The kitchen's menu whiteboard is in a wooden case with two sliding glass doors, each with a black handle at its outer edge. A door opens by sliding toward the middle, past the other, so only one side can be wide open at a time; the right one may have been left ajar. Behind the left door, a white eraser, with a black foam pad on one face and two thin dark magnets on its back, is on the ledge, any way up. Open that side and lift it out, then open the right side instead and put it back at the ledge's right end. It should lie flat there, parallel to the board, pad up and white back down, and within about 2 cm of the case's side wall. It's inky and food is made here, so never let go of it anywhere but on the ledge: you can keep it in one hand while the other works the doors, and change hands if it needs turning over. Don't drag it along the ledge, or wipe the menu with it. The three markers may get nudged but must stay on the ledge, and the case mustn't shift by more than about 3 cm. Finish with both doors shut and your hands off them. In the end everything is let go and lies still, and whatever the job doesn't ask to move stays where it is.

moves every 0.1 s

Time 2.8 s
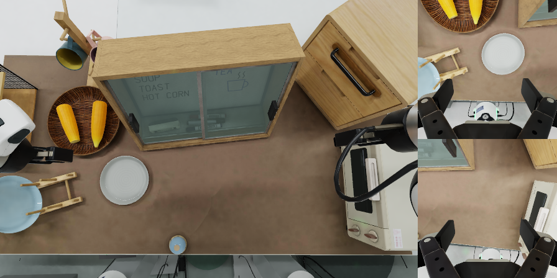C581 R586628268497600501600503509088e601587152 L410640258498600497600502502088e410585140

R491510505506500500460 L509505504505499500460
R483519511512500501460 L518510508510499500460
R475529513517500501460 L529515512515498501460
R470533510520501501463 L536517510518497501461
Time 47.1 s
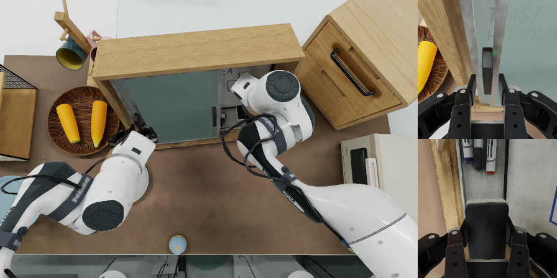C581 R538699305497600510490490599049e591611190 L450674287493577563599500511033e415586145

R496528502498499498490 L501501502
R497527499
R497524499 L500499498
R498518499 L499498498
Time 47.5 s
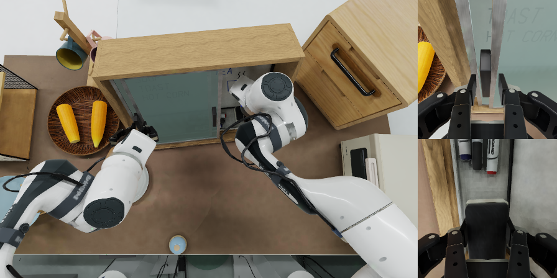C581 R538707305497600508490492599049e591615193 L450675287493577563599500511033e415586146

R498517497 L499499498
R499515496 L499499498
R499514495 L499499498
R499512495 L499499498
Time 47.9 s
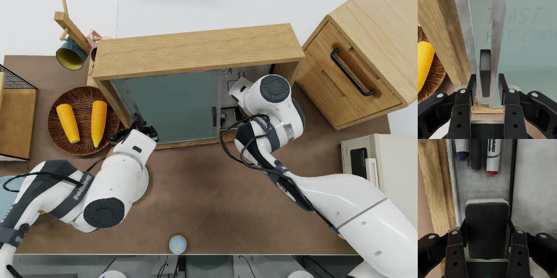C581 R538711305497600508490492599049e591616194 L450675287493577563599500510033e415586146

R499512495 L499499498
R499512495 L499499498
R499512495 L499499498
R499512495 L499499498
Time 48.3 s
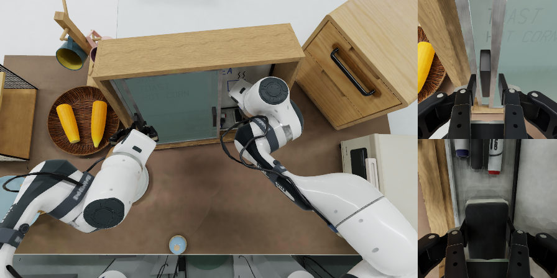C581 R538713305497600508489492599049e591616195 L450675287493577563599500510033e415586146

R499509495 L499499498
R499507496 L499500498
R499504496 L499501498
R499504496 L499501498
R499504496 L499501498
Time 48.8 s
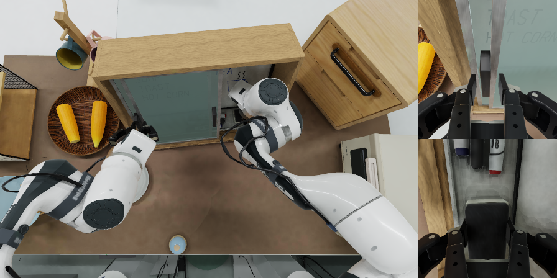C581 R538715305497600508489492599049e591617195 L450674287493577564599500510033e415586145

R499504496 L499501498
R499503495 L499501498
R499503495 L499501498
R500503495
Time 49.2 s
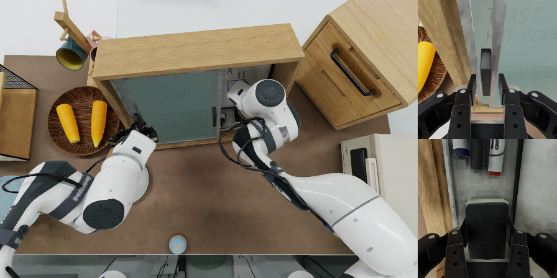C581 R538715305499600509488491599049e589617195 L450674287493577563599500510033e415586145

R500503494
R500503495
R500502495
R501502495
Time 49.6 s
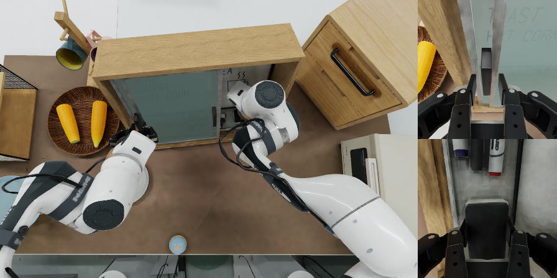C581 R538715305499600509489491599049e589616194 L450674287493577563599500511033e415586145

R501502496
R501502496
R501502497
R501502498
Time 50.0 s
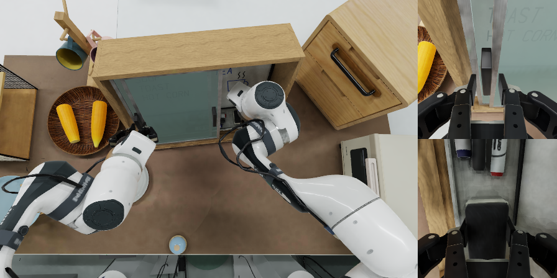C581 R538715304499600509490491599049e589616194 L450674287493577563599500511033e415586145

R501502498
R501502498
R500501500499500500515
R500500503499500500515
R500500503499500500515
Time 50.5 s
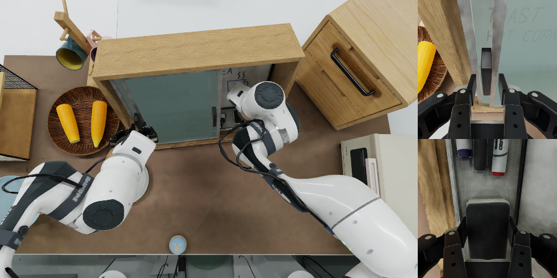C581 R538715304499600509489491599059e589616194 L450674287493577563599500511033e415586145

R499499504499500500510
R498481505
R497466505
R497466505
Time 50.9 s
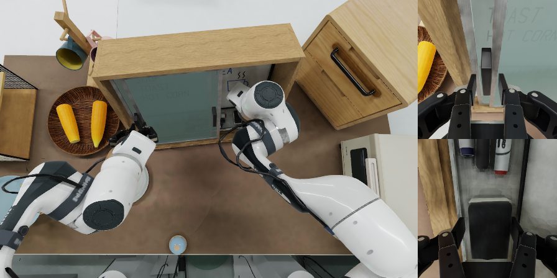C581 R538714303500600508489492599064e589615194 L450674287493577563599500511033e415586145

R496454506 L500500500500499500487
R495446505 L500500500500499500487
R495449505 L500500501500500500487
R496452493504500503500 L497499500
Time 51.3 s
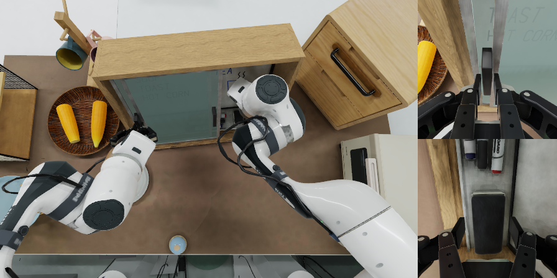C581 R538706303501600508490492599064e589613192 L450675287493577563599500511020e415586145

R498456481506499503500 L494499499
R500461473507499503500 L492499499
R502465464509500503500 L490499498
R505468458510500504500 L489499497
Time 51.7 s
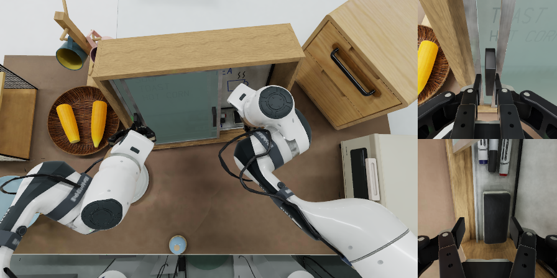C581 R537697296501599514489486598064e590604182 L449675287492577563599500512020e415586145

R507471453511501504500 L488499496
R507476462509501503500 L489499497
R504473462510505505468 L487499496
R499470462512509508468 L486498496
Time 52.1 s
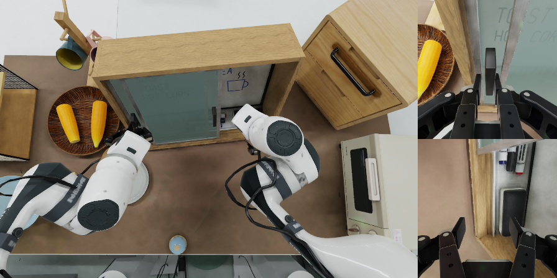C581 R539693284499598522492478597054e593594169 L446675286492577563599500513020e414586144

R497472471510508508469 L487498496
R493471482509512509487 L491498497
R488470494508517511500 L492499497
R482470504507520513500 L492499497
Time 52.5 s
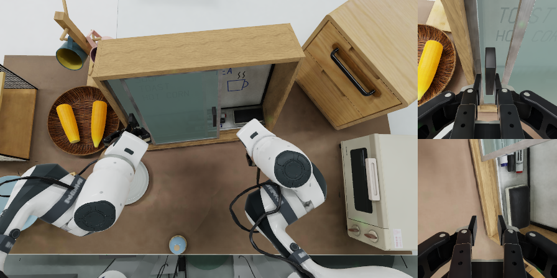C581 R538690277496596528505472596032e594590159 L445674286492577563599500512020e414585143

R478471508507522514500 L492499497
R475471510507522515500 L492499497
R474470510507522515500 L492499498
R473470510507522515500 L495494494500500501513
